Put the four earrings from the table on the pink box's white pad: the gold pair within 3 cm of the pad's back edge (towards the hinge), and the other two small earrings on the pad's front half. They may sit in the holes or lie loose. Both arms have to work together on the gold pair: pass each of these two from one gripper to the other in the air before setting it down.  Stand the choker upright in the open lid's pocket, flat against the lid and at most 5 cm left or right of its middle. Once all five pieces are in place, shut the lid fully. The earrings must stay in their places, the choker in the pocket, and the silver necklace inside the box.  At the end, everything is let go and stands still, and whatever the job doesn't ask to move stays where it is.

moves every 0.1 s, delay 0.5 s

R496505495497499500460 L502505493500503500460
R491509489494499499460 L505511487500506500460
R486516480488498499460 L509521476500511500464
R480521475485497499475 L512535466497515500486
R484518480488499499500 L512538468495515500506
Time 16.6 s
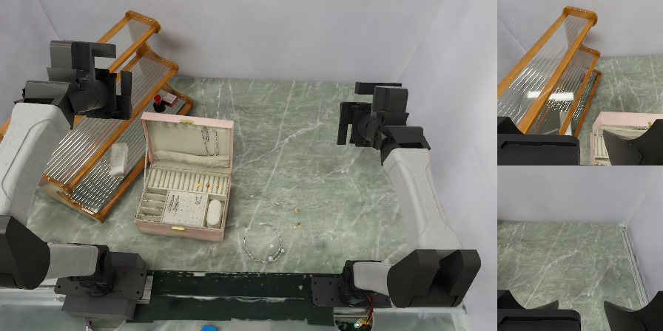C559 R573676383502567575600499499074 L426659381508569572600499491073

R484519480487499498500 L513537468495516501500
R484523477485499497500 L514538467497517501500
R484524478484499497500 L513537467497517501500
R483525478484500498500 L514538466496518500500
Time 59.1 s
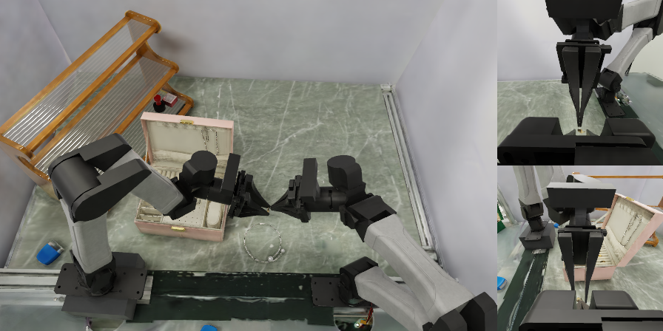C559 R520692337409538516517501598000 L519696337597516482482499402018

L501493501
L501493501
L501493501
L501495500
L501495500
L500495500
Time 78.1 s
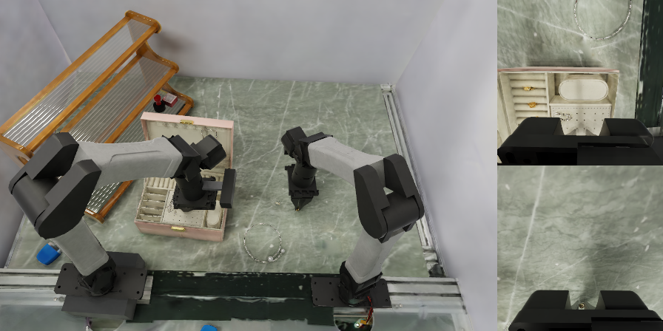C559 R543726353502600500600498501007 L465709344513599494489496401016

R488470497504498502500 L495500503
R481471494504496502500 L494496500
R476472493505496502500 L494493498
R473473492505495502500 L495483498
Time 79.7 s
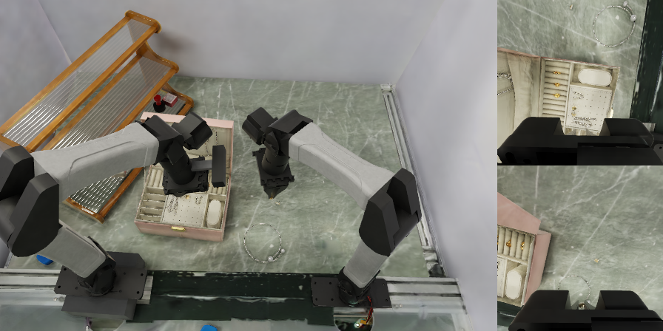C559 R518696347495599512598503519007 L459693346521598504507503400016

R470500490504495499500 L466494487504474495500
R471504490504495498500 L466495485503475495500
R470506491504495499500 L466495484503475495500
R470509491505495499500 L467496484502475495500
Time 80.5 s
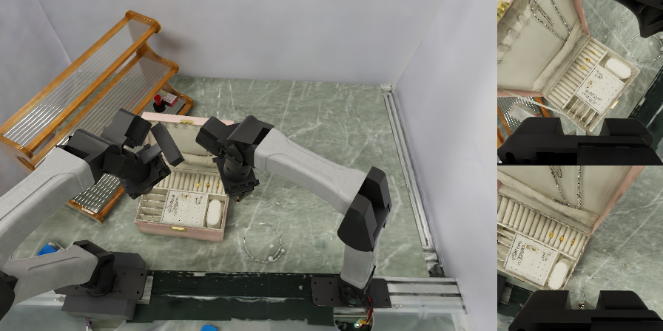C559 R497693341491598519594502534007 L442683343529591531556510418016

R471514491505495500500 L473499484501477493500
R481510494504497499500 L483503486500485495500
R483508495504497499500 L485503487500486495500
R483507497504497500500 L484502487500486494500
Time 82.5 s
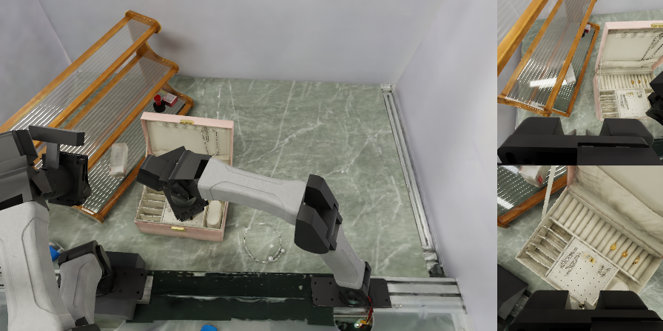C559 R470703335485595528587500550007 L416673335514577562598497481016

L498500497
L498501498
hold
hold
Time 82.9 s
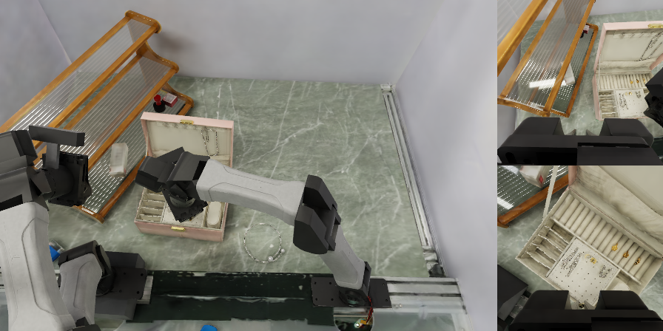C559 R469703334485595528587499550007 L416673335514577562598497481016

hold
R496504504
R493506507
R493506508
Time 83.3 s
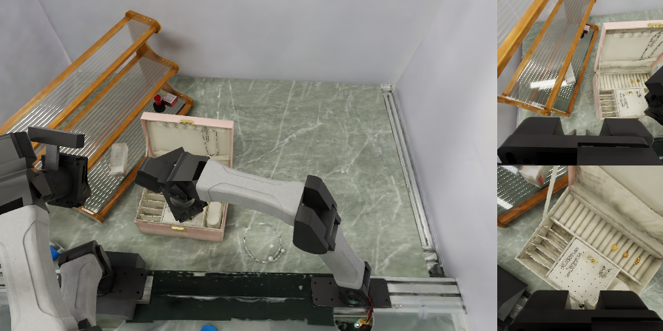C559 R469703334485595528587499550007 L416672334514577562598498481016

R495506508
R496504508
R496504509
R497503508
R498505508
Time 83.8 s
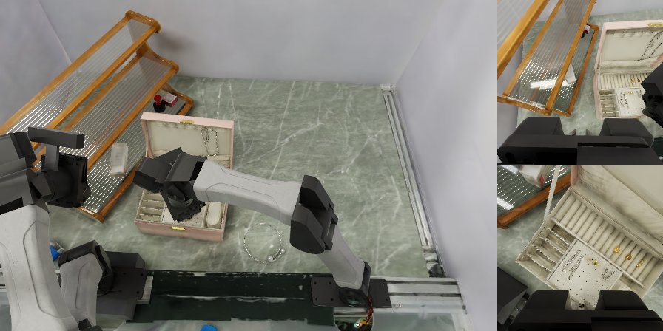C559 R468705335486595528587498550007 L416672334513577562598498481016

R499506508
R500505508
R503504507
R504504506
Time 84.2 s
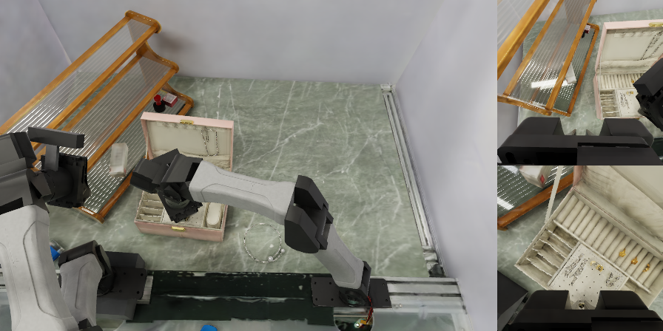C559 R466707336485595528586498550007 L416672334513577562598499481016

R504503506
R505503505
R505503505
R504503504
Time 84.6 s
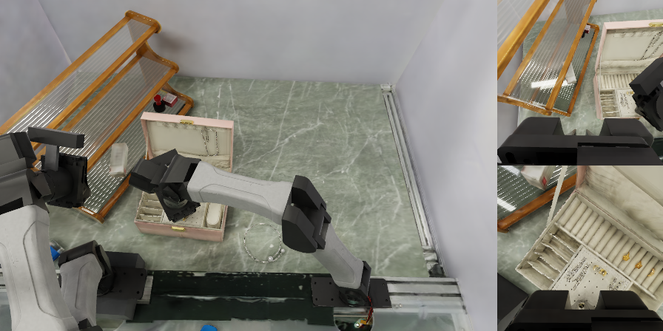C559 R465708336484594529586499550007 L416672334513577562598499481016

R503503502
R502503499
R501503498
R501503498
R501502498
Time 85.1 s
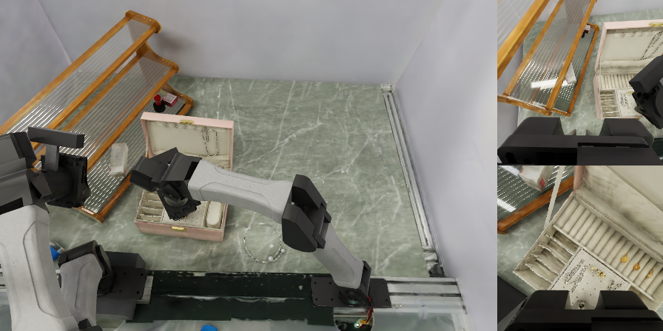C559 R465708338484594529587499550007 L416672334513577562598499481016

R501502498
R501502499
R501502499
R501501499
hold
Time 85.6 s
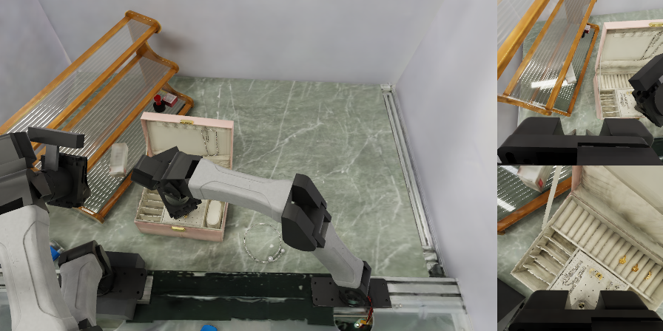C559 R465708338484595529586499550007 L416672334513577562598499481016

hold
hold
R500500500500500500514
R500500500500500500513
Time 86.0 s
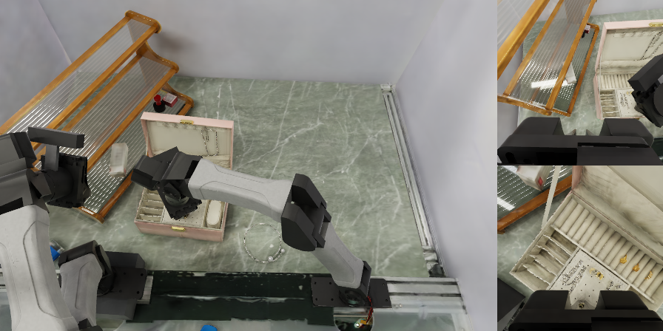C559 R465709338485595528586499551007 L416672334513577562598499481016

R500500500500500500507
hold
hold
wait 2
R501492499
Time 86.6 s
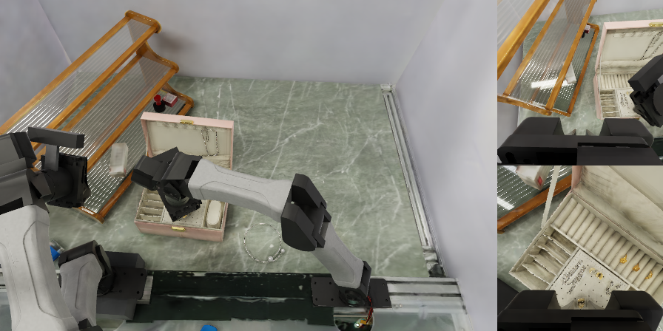C559 R465709338485595528586499551018 L416672334513577562598499481016

R501485499
R500476499
R495468500501500503500
R496467501501503505508
R501469501501505505508
R516480502498513504500
R526483503497519506500
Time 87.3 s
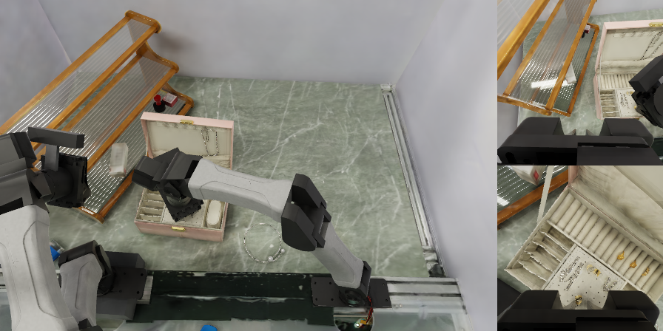C559 R468707337489596527586496551019 L416672334513577562598499481016

R537484505496525506500
R539482505496527507500
R537483503496528508500
R536485502496528507500
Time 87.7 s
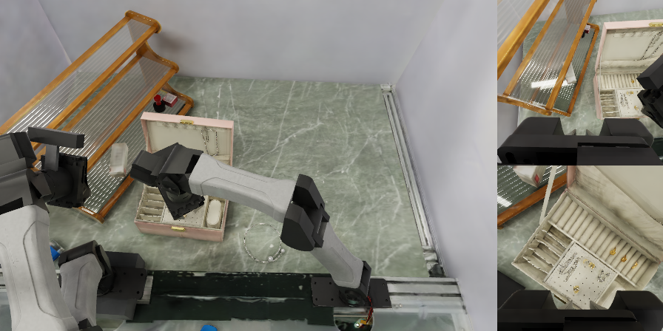C559 R470703337491596526587495549027 L416672334513577562598499481016

R537488502495529507500
R536490503496529507500
R537492505496528507500
R535493507496528506500
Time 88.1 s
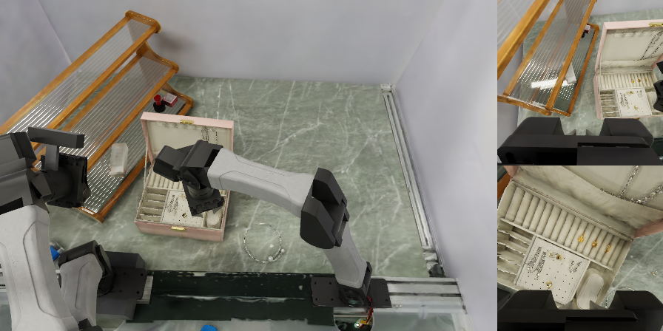C559 R484704338498597522597496526027 L416672334513577562598499481016

R522491506498520506500
R520495509498519506500
R524498512498520506500
R523498510498517505500
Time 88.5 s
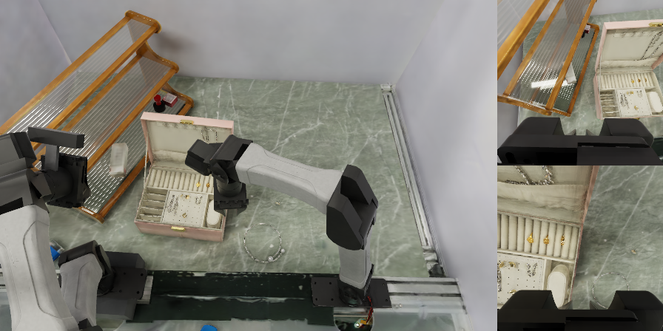C559 R499705339503599516600497498027 L416672334513577562598499481016

R523500516499517505500
R521502519500516505500
R524505521499517504500
R523506522499516504500
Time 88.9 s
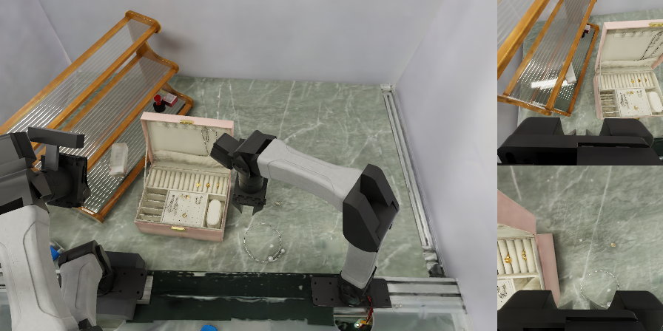C559 R509708341505599510597497477027 L416672334513577562598499481016

R518505521500513504500
R514504518500511503500
R511504514500509502500
R509505512499507502500
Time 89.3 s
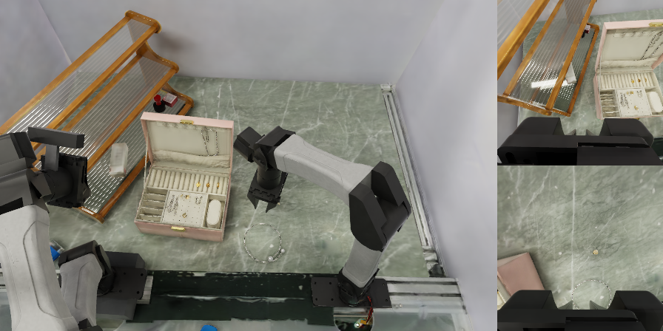C559 R519712346506600504591496460027 L416672334513577562598499481016

R507505509499505501500
R505505506500504501500
R503505505500503501500
R502505504
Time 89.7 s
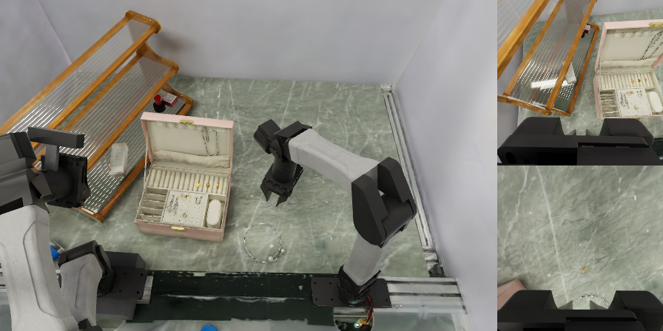C559 R525715353505600503585497448027 L416672334513577562598499481016

R502506505
R503506505501502501500
R503505504
R502502503
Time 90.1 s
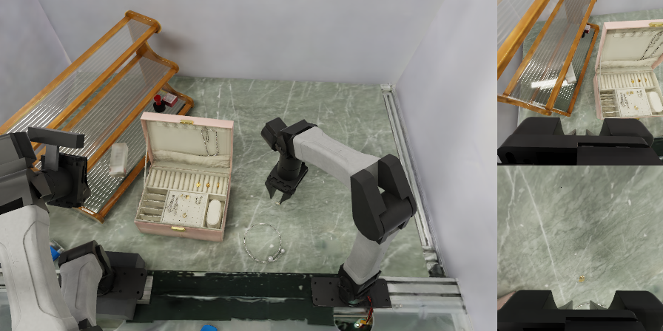C559 R527717354505600501583497444027 L416672334513577562598499481016

R501500503
R500499503
R500498503
R500498502
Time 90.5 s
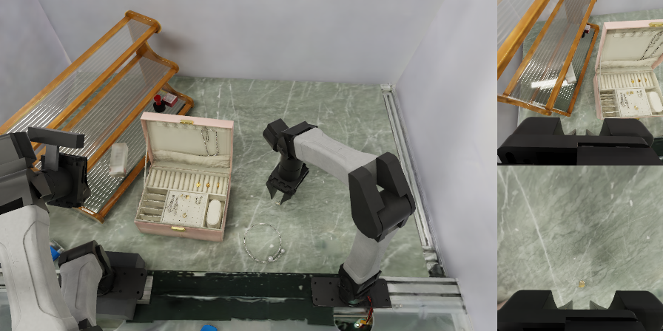C559 R528720355504600501582497443027 L416672334513577562598499481016

R500498502
R500498502
R500498502
R499498501
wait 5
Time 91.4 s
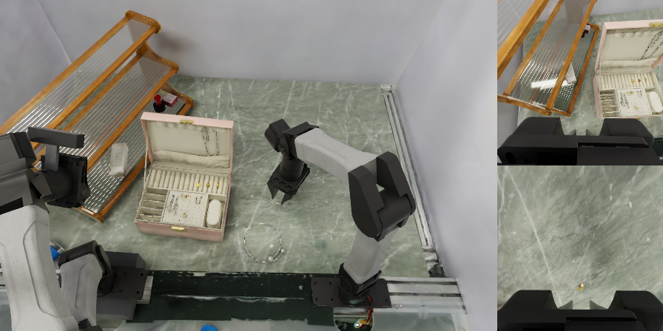C559 R528720356504600501582497442027 L416672334513577562598499481016

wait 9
R500504501
R500509502
R502514500
R504517496497501499500
R506516493496501498500
R506516494496501498500
R506518494496501498500
R506518494496501497500
R506518493495501497500
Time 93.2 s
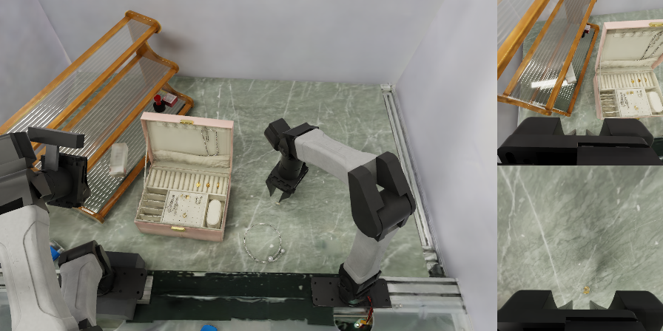C559 R527722358502600504582501442027 L416672334513577562598499481016

R506517494495500497500
R506517494495500497500
R506516493495501497500
R507516493495501497500
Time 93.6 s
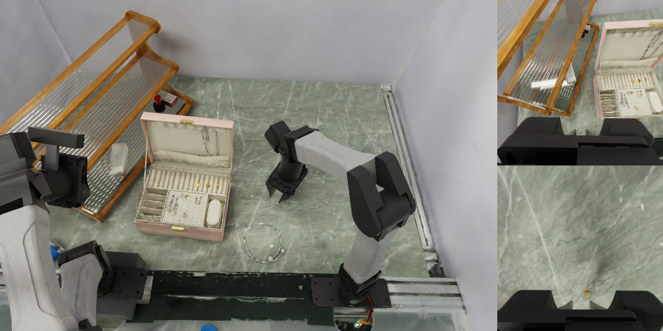C559 R527724358501600505582502442027 L416672334513577562598499481016

R507514493496500497500
R506513493496500497500
R506512493496500497500
R506512494496500497500
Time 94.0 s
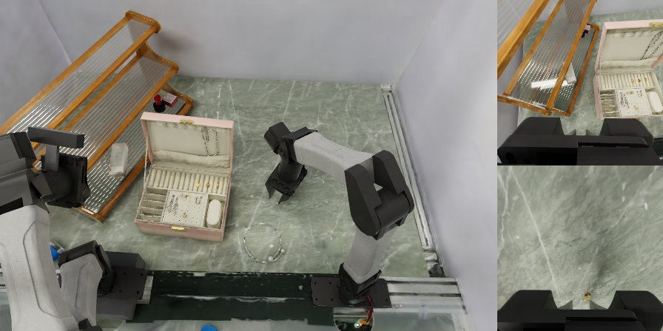C559 R527725358501600505582502442027 L416672334513577562598499481016

R506512494496501497500
R505510494496500498500
R504506497
R502502500
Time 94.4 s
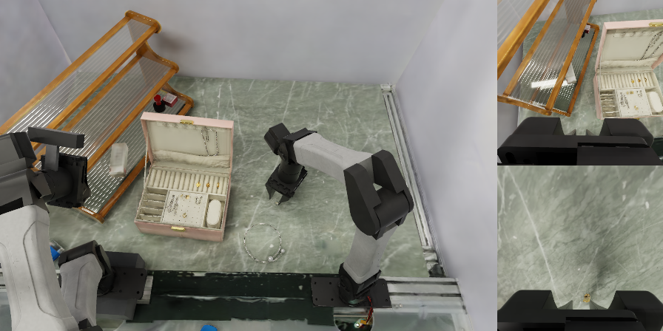C559 R527726358501600505582502442027 L416672334513577562598499481016

hold
hold
R500500500500500500495
R499500500500500500495
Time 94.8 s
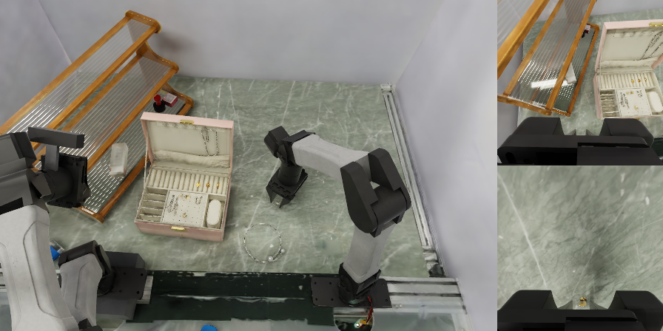C559 R529728356503600501581498442027 L416672334513577562598498481016

R499500500500500500495
R499500500500500500495
R499499500500500500495
R499499500500500500495
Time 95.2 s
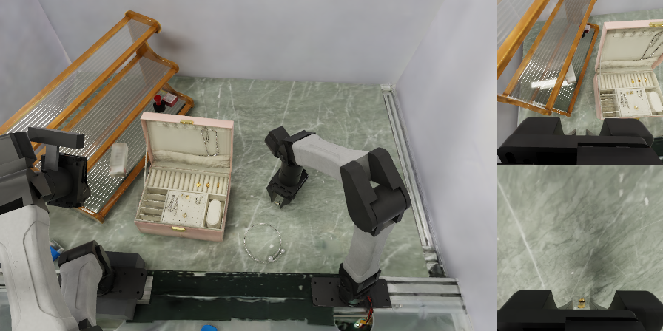C559 R529729356504600501581498442022 L416672334513577562598498481016

R499499500500500500495
R499499500500500500495
R499499500500500500495
R500499500500500500495
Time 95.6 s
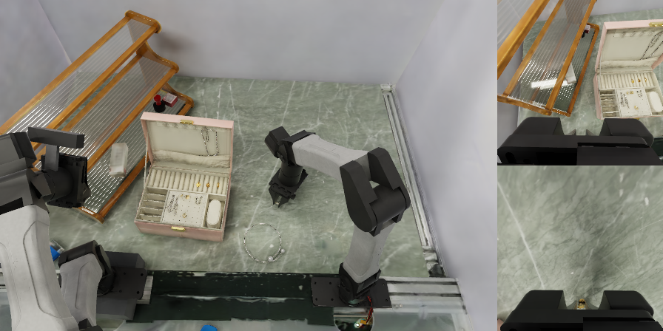C559 R529729356504600501581498442014 L416672334513577562598498481016

R500499500500500500507
hold
hold
hold
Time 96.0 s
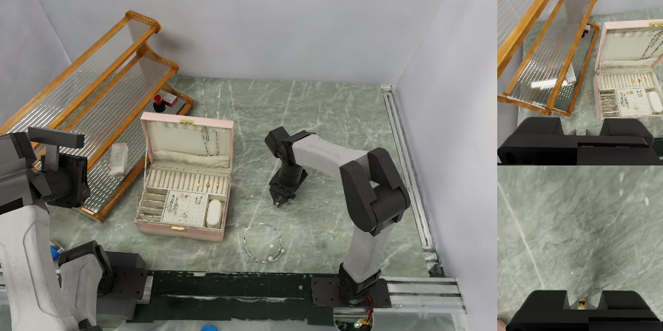C559 R529729356504600501581498442009 L416672334513577562598498481016

R500489501
R500478501
R496464503
R491453508505499503500
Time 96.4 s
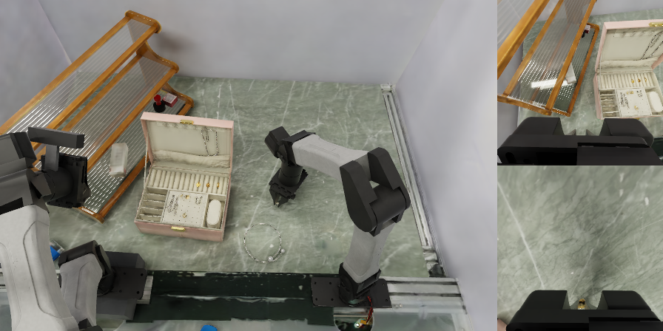C559 R529729356504600501581498442009 L416672334513577562598498481016

R480450501509492504500
R469452492512486505500
R463461483512481504500
R464469480511480503500
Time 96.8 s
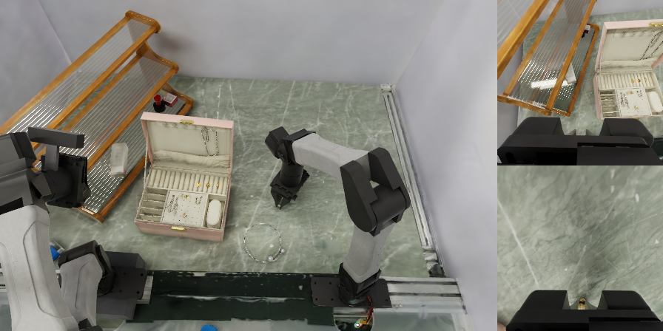C559 R530724354507600495581492442009 L416672334513577562598498481016

R474477487509485502500
R475478487510485501500
R473476486511483501500
R475477488510485502500
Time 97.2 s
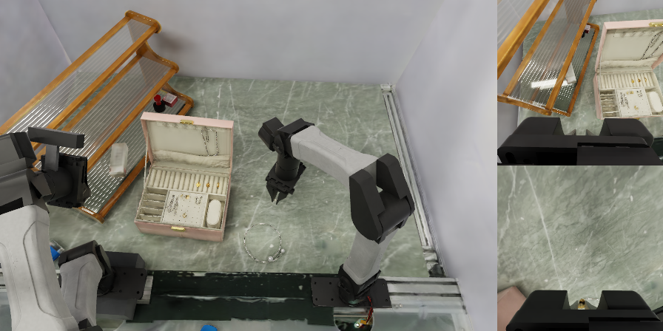C559 R521713349503600502589498455009 L416672334513577562598498481016

R474476487510484502500
R473476486510483502500
R475478488510485502500
R472481487510483502500
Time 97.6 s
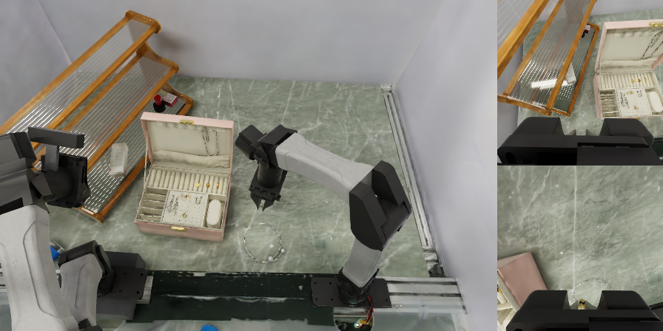C559 R512709342503600507596499472009 L416672334513577562598498481016

R471484487510482500500
R476488491508485500500
R473491493508483500500
R471492494509481499500
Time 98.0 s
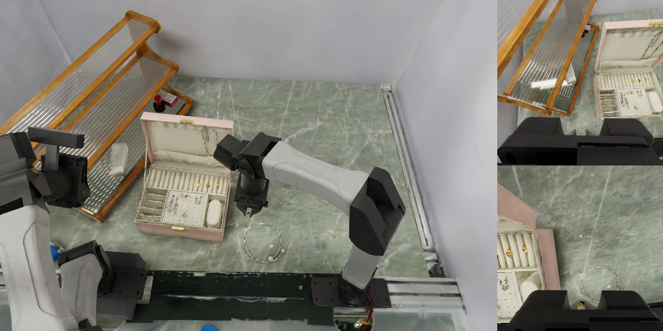C559 R503703336499599513599502489009 L416672334513577562598498481016

R465494496510477500500
R466496497510477500500
R476497503508482500500
R479498508508485500500
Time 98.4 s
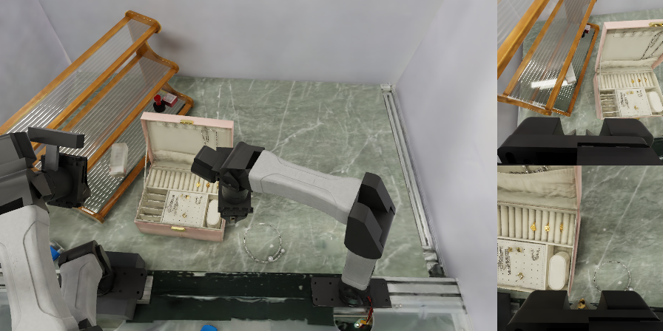C559 R495701331496598518600503504009 L416672334513577562598498481016

R480498509508487501500
R480499508507488501500
R483499506506489501500
R485498506506490501500
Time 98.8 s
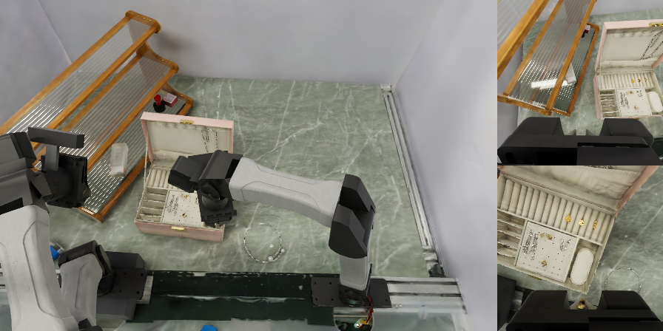C559 R485701329492597522597502526009 L416672334513577562598498481016

R488497506505493502500
R487497506505493502500
R487497506505493502500
R486498506505493501500
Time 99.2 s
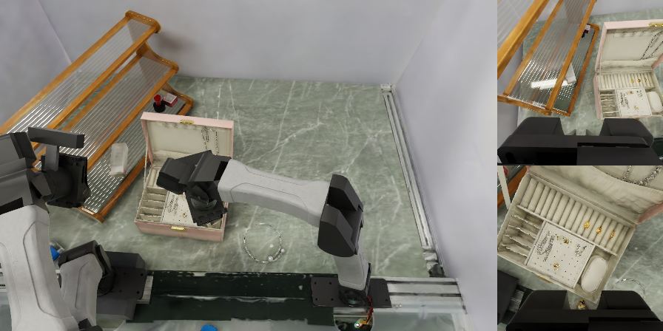C559 R481702331490596525593500536009 L416672334513577562598498481016

R487498505505494501500
R490497504504496502500
R492496503504497502500
R493495503504498502500
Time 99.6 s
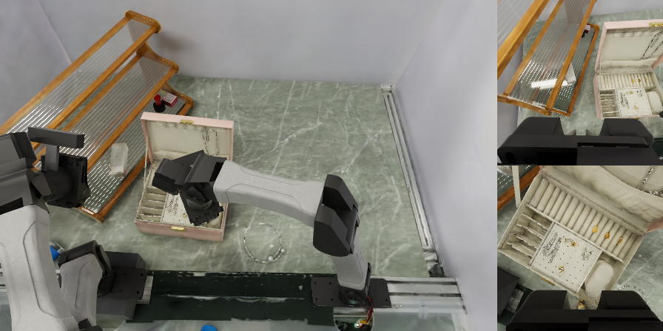C559 R478703332488596526591500542009 L416672334513577562598498481016

R494495503503498502500
R494495503503498502500
R494495503503499502500
R495495502503499501500
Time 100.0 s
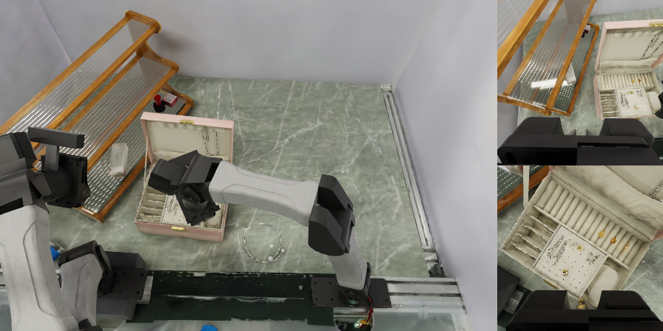C559 R477703332488596527589499546009 L416672334513577562598498481016

R496497501
R498499501
hold
hold
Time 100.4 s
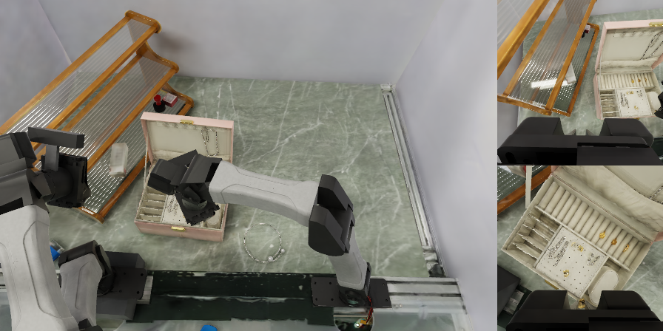C559 R476703332487595527588499547009 L416672334513577562598498481016

hold
hold
hold
hold
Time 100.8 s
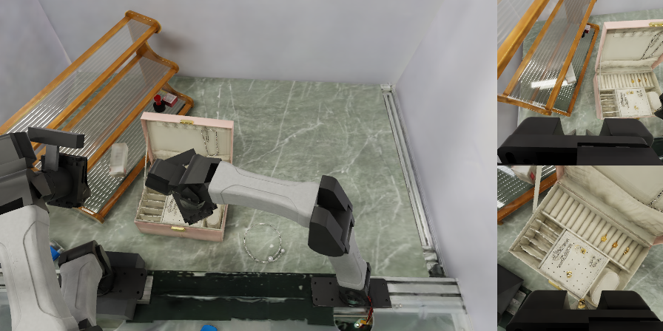C559 R475702333486595529588498547009 L416672334513577562598498481016

hold
R497505504
R495508507
R494509508
R495509507
R496507508
R497506508
R498506508
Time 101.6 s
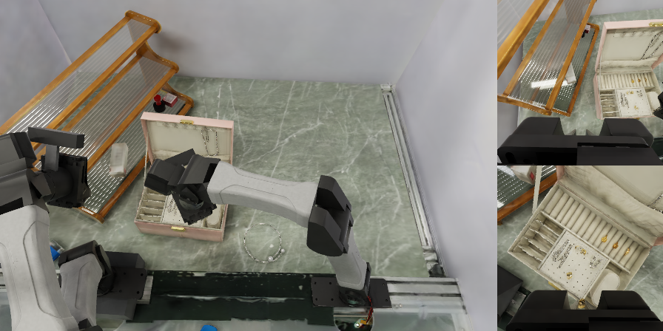C559 R474703333486595529588498548009 L416672334513577562598498481016

R498507507
R499508506
R500508505
R501507504
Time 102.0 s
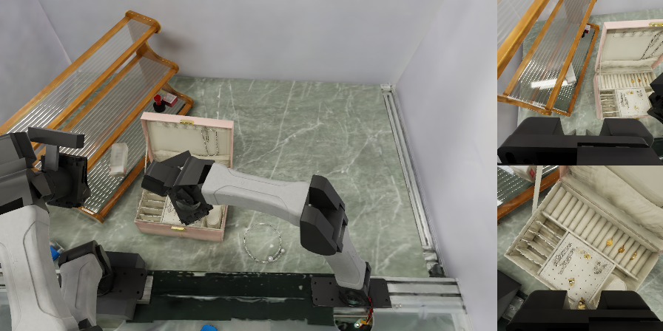C559 R473706334486595529588498548009 L416672334513577562598498481016

R503506503
R504506503
R504505503
R504505503
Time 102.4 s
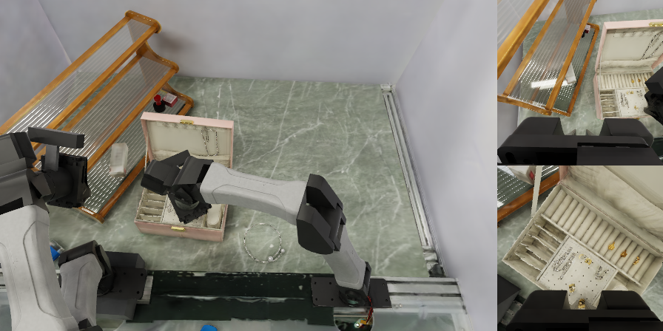C559 R471707336485594530588499548009 L416672334513577562598498481016

R504505502
R504505501
R503505499
R503505498
R503505498
